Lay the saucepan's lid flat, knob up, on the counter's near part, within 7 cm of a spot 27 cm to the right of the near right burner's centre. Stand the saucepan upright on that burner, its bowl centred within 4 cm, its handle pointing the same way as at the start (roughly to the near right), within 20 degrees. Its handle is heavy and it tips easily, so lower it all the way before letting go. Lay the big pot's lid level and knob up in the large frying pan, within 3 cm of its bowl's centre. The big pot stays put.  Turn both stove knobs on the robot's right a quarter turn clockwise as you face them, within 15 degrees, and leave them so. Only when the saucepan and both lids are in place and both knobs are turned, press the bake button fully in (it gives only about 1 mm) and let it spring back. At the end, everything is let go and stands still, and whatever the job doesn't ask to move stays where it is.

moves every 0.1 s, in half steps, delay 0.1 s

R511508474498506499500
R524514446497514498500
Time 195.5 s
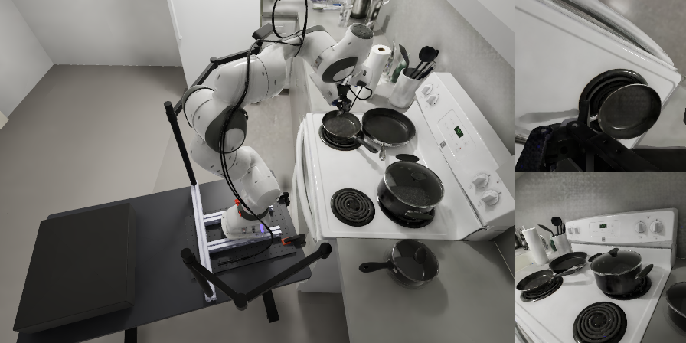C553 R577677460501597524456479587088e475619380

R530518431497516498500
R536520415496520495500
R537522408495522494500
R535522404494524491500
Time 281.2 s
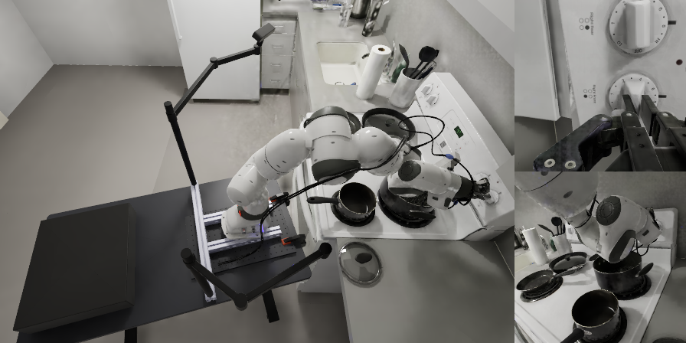C553 R703701372593537496537407498014e553636372

R508508499507502500490
R508508499506502499490
R508508499
R508508499504502501540
R508508499504502501540
R508508499504502501540
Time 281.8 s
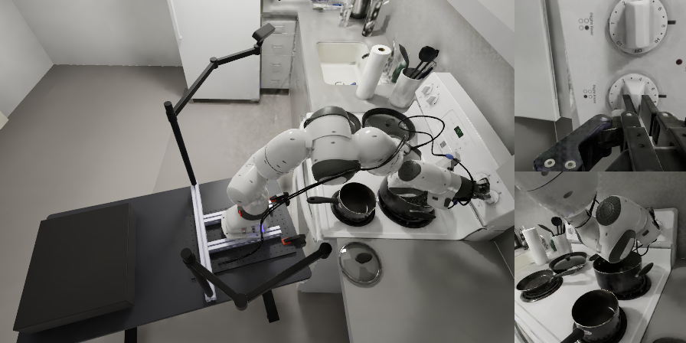C553 R703701371593537495537407497020e553636372

R507506500504500501533
R502502504503500500520
R499496504502498501507
R496494502
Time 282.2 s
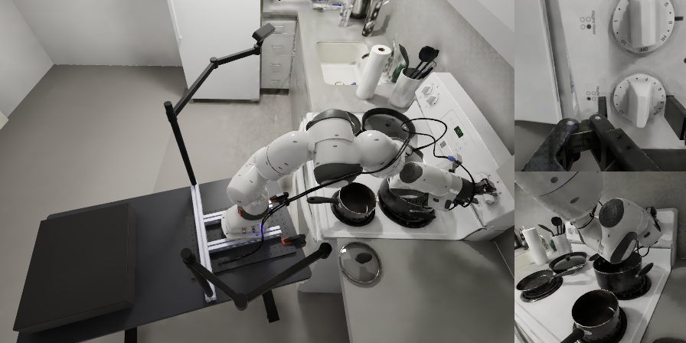C553 R704702371593537496537407495059e554637371

R493494500
R494498498
R493500500
R494500501
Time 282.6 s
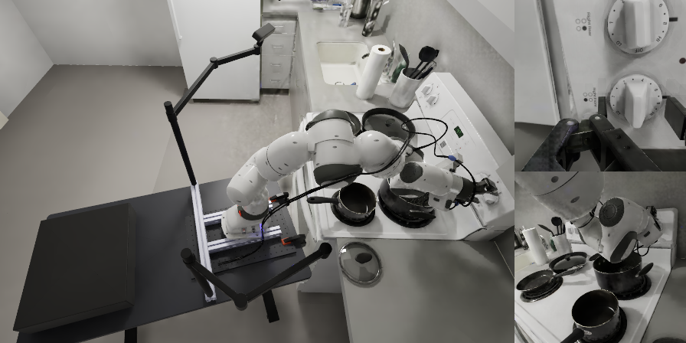C553 R705702371593537496537407494059e554637370

R493500503
R493498503
R479494502486494502500
R462490502474488506500
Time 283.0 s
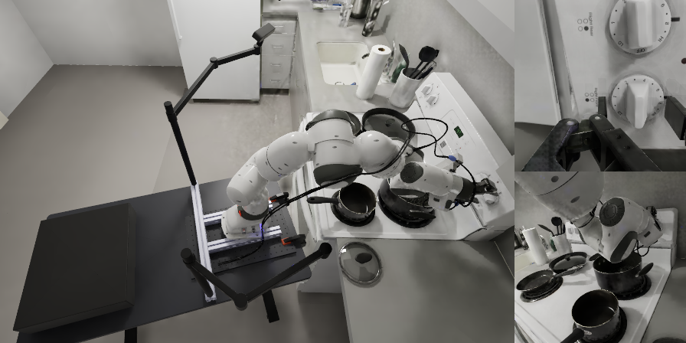C553 R705702371593537496537407494059e554637370

R447488509463482508500
R435488515456478510500
R436490528451476509500
R442492537449476510500
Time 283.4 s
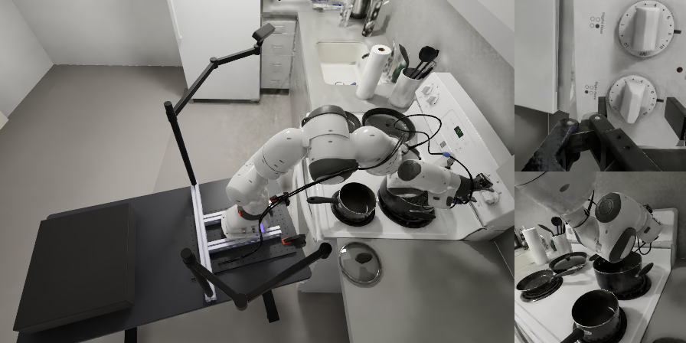C553 R700700373592539498539409513059e550633372

R456494554450474508500
R471494571449474505500
R482492583452472502500
R490494586451472499500
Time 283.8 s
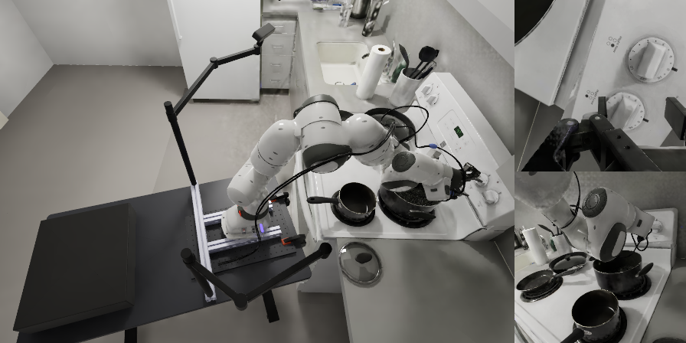C553 R695699381591542500538417541059e546629378

R492494583451474499500
R493494579451474499500
R494492577451476499460
R496490578452476498460
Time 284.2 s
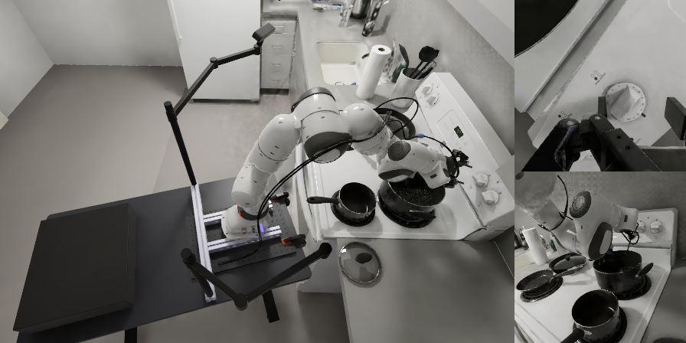C553 R694699395590543504530431566059e546628385

R498488578452476498460
R502488580452476498460
R506486578454476496475
R507486579454476496483
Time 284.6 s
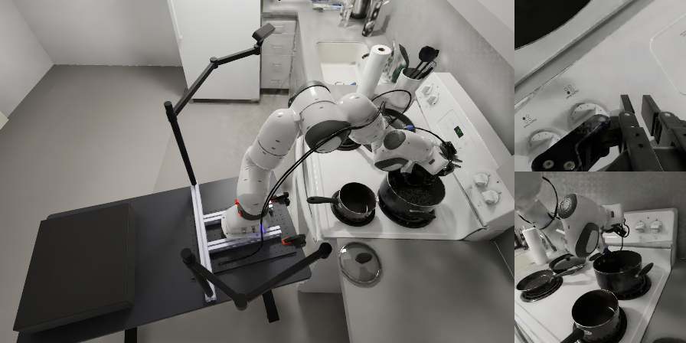C553 R693699408590543505519449584010e545627393

R510486579452476495500
R511488577452476495500
R512488555466482495500
R517492549469484495500
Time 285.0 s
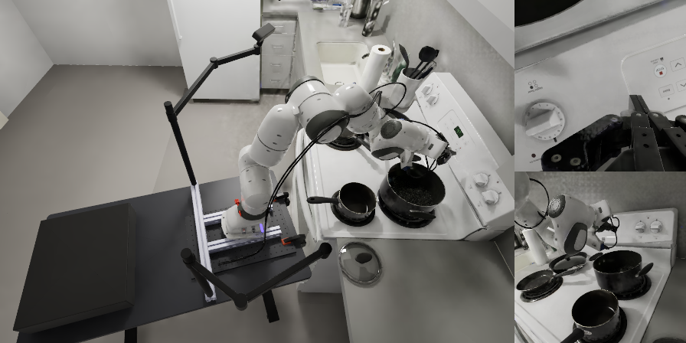C553 R693698420590544507507470595000e545628400

R521496540470488493500
R523498536470488493500
R525500538477492494500
R530504534479494495500
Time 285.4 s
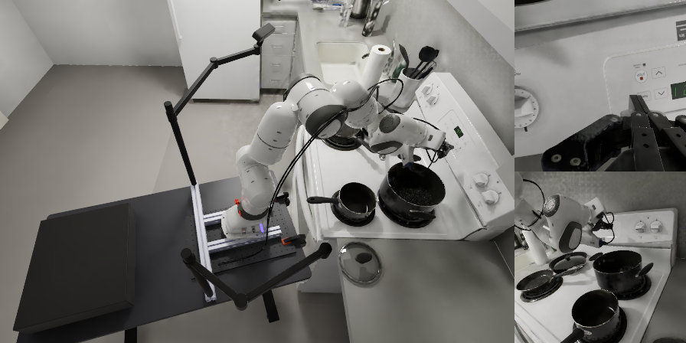C553 R693697425590544508499484599000e544628404

R533504526482496494500
R535504523482496494500
R535504523483496493500
R536504521483498493500
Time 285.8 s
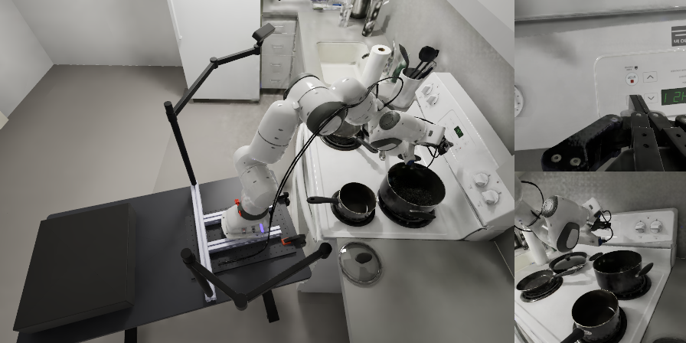C553 R695697428590543507496491600000e545629407

R535504523483498493500
R532502521486498492500
R528500520490498493500
R522500514492500494500
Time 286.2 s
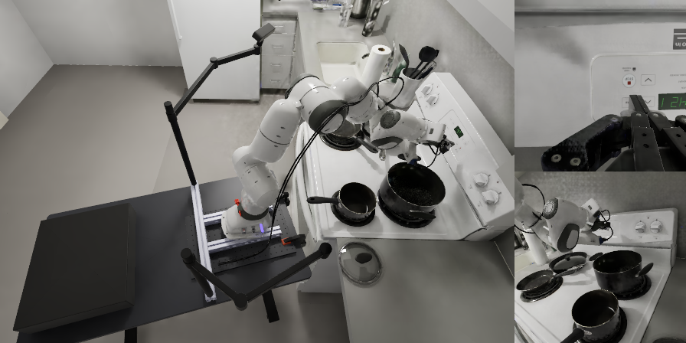C553 R697698430590543506495497600000e547631410

R520498510494500495500e510516527
R519496508495500494500
R516496512496500495500
R515498513
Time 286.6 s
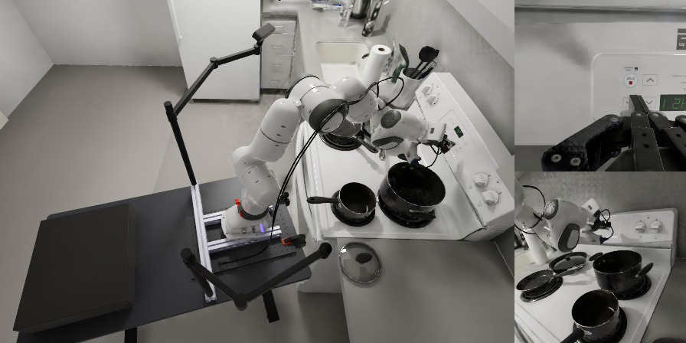C553 R698698430590542505495500600000e547632412

R513500509
R509500504
R504500498
R500498497
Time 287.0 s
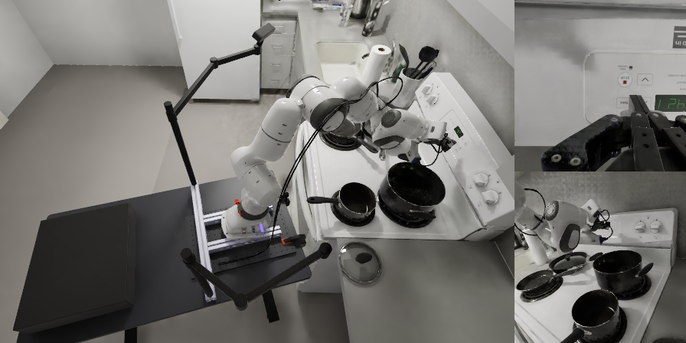C553 R700698432591541505494500600000e548634414

R497496498
R496496499
R496498499
R496500499
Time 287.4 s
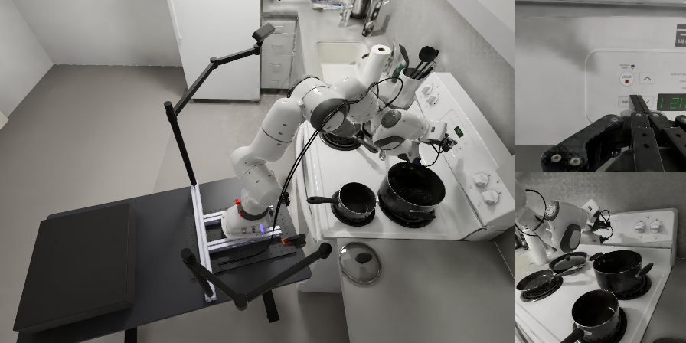C553 R700698432591541505495500600000e549634414

R496500499
R496500499
R496500499
R496500499
R511506498
R521508498
R527510497
R535512496
R541514495
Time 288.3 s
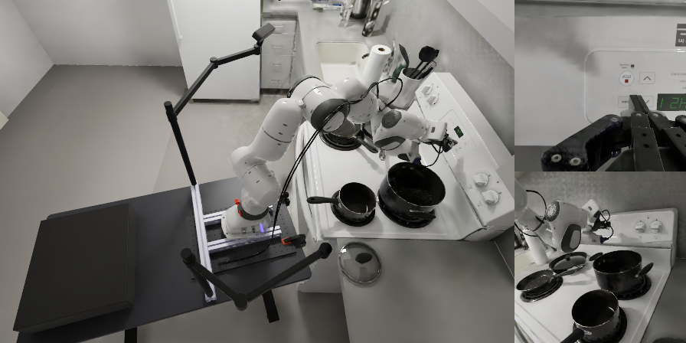C553 R701698432591540505495500600000e549634414

R541514498
R536512499
R532510501
R528508503
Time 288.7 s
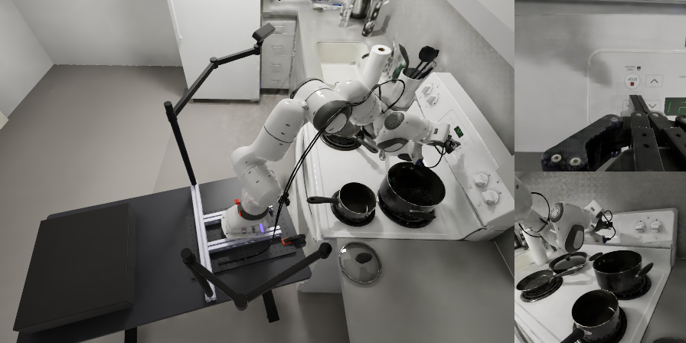C553 R704699431592540504495501600000e552636414

R526506501
R526506501
R524508500
R524508500
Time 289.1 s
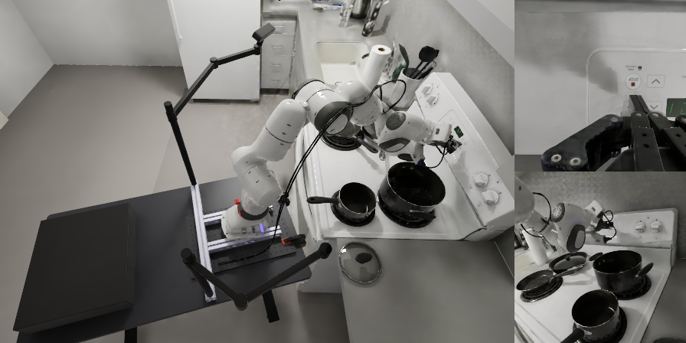C553 R705699431592540504495501600000e553637415

R524510500
R524510500
R522508501
R519508501
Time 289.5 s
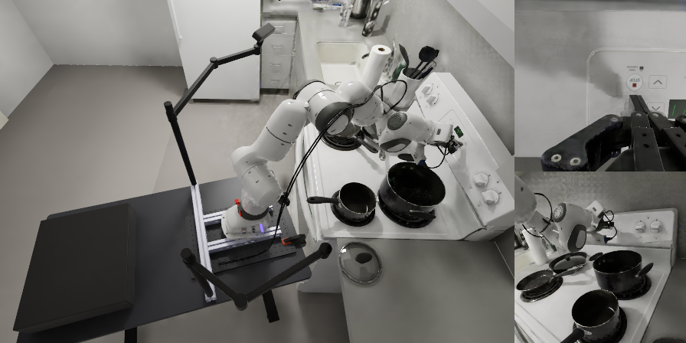C553 R707700431592540504495501600000e553638415

R519506501
R516506502
R516506502
R514506501
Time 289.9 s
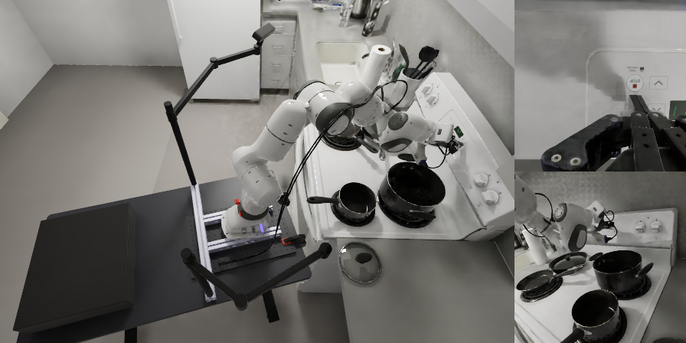C553 R707700431591540504495501600000e554639415

R510504500
R506502502
hold
hold
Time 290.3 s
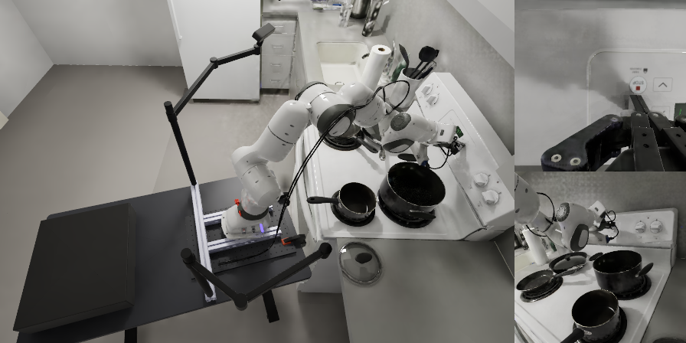C553 R709700431591541505495500600000e555640415

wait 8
R500500503
R503502502
R503502502
R506502502
R506502502
R506502502
R506502502
R506502502
R506502502
R506502502
R506502502
R506502502
R506502502
R506502502
R506502502
R506502502
R506502502
R480494503
R456486503
R429462503500500500540
R402440503500500500540
R387424500499500502540
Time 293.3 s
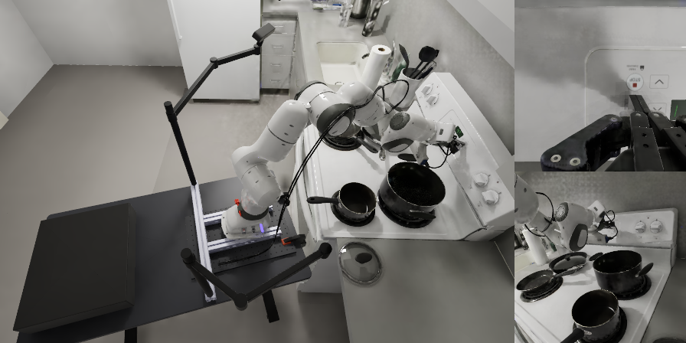C553 R708699432592540505495500600008e553638415

R377418493499500504540
R398442488498500506540
R420474484497500508540
R444500482497500508533
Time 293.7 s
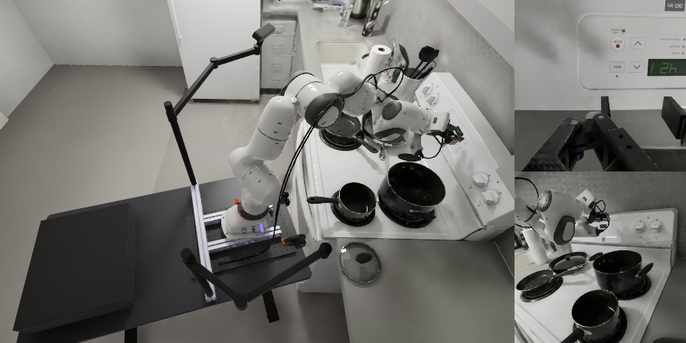C553 R698686434592538506494499600061e544631415

R461514479497502508520
R468514479496502505507
R470510483
R473504490
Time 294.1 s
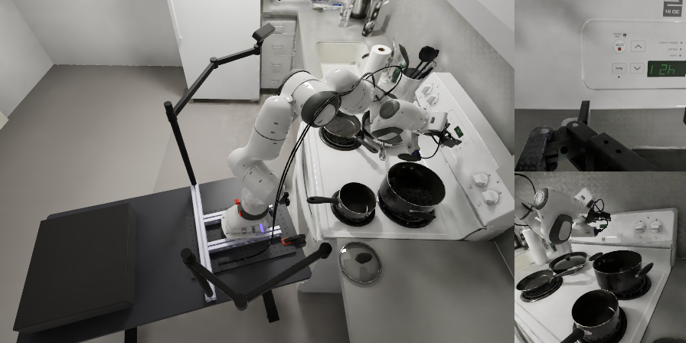C553 R695687432592540505495499600087e541628414

R477496494
R484492496
R491492499
R497496498
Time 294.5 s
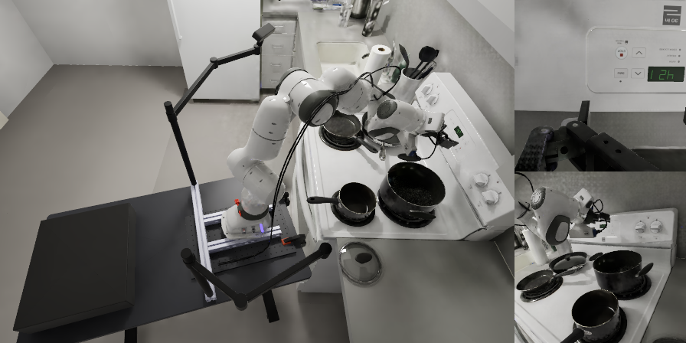C553 R692688432591541505495500600087e539627413

hold
R506502499
R507502500
R507500500
R506500502
R506502502
R506502502
R506502502
R506502502
R506502502
R506502502
R506500502
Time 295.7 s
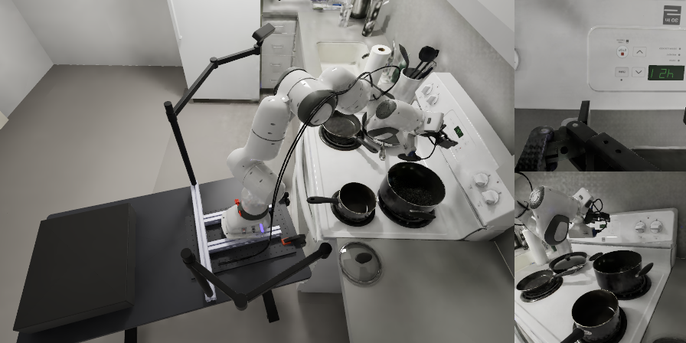C553 R691687431591541505495500600087e538627413

R506498502
R506496502
R506496502
R504498501
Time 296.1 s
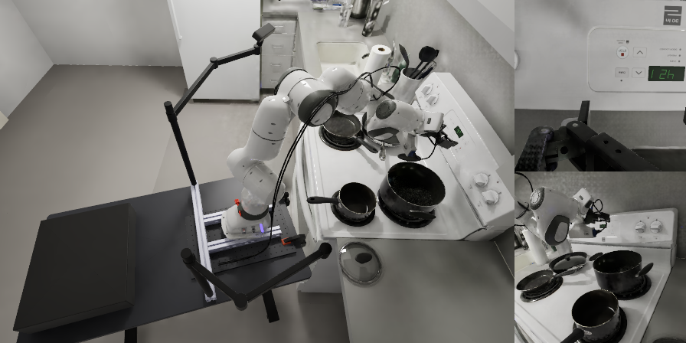C553 R691687431591541505495501600087e538627413

hold
hold
hold
hold
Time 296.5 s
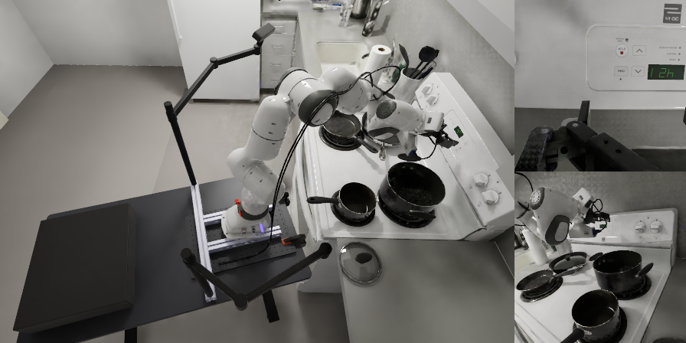C553 R692687432591540505495501600087e539627413

done
